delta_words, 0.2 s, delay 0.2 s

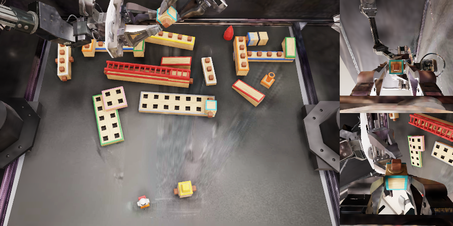R -3 444 435, -73 63 -26, 66 75 -2, 31. L -28 466 438, 98 -21 -1, 1 0 100, 34. Camera 729, 0 91 41, 100 0 0

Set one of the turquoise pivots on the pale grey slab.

R right 0 close 31 L left 63 up 15 away 9 tipaway 4 ccw 7 tipleft 10 open 1
